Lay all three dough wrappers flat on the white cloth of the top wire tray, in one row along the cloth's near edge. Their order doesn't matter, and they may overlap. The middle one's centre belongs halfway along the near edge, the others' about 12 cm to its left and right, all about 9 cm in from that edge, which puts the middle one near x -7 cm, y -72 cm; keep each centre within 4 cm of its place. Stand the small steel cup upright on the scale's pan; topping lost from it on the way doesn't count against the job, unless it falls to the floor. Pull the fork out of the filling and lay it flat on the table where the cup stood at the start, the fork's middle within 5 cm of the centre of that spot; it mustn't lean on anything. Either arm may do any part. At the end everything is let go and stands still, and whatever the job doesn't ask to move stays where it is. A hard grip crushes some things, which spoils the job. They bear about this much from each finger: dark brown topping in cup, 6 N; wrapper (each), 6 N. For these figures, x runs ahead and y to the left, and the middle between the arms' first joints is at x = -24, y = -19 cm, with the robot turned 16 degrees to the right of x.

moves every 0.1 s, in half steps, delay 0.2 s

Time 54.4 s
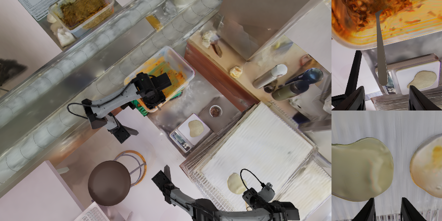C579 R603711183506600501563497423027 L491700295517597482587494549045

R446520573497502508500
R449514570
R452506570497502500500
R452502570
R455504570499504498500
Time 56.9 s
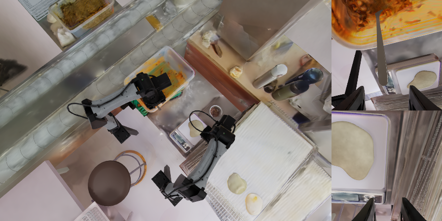C579 R557718252495600498572502431027 L491700295517597482587494549045

R492528528
R492530528
R491532529
R491532526
R491532523
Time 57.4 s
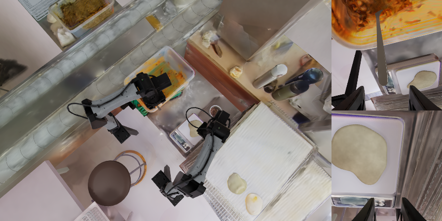C579 R554720257495600498572502431027 L491700295517597482587494549045

R493530522
R493530522498500501500
R494528518
R496526514
R496522511
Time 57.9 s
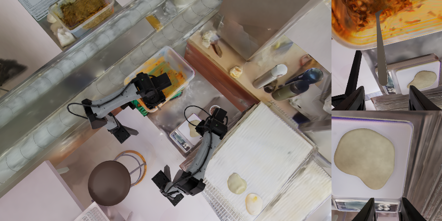C579 R553723260495600498572502431027 L491700295517597482587494549045

R498520510
R497520508
R497520508
R497518508
R497516503
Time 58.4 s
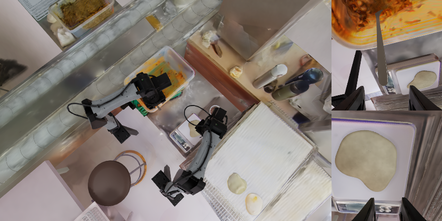C579 R553723260495600498572502430027 L491700295517597482587494549045

R499508498
R500504497
hold
hold
R510528497
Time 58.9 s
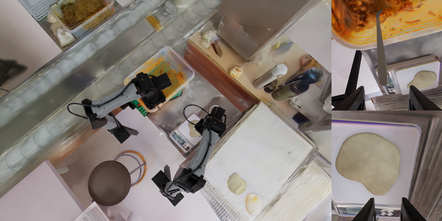C579 R553726261495600498572502430027 L491700295517597482587494549045

R519554494499498498500
R526576496
R533580501
R533570508505496496500
R528558508507496496500
R522534510507496496500
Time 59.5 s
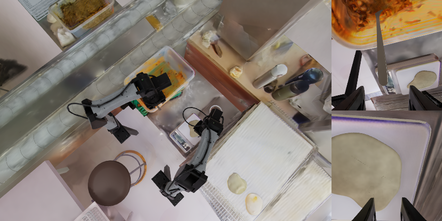C579 R553737260493600495572501430027 L491700295517597482587494549045

R518516508505496496500
R517504507505498496500
R517504507
R517504507
R515504505
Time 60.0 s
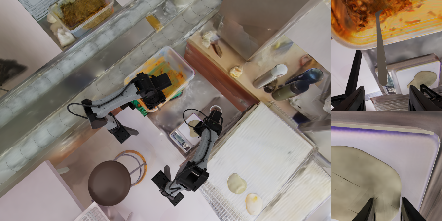C579 R554743260493600496573502431027 L491700295517597482587494549045

R515504505
R512504505
R511504504503498497482
R508504503502498499482
R503504497497500500489
R496502495
R496502495
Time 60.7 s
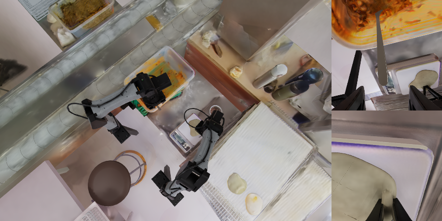C579 R557743261495600499573503432010 L491700295517597482587494549045

R496502495
R487470500
R478440505
R474412509
R466392513
R468418506
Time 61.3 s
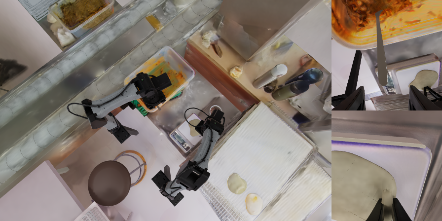C579 R556741262494600497573502432010 L491700295517597482587494549045

R474450494
R480476483495502504500
R485480486
R488480492
R490480495
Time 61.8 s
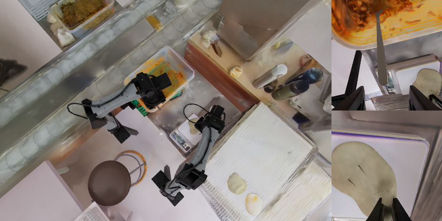C579 R554731264495600498574502432010 L491700295517597482587494549045

R490480498
R493482501
R495482504
R498482504
R501484504506500498500
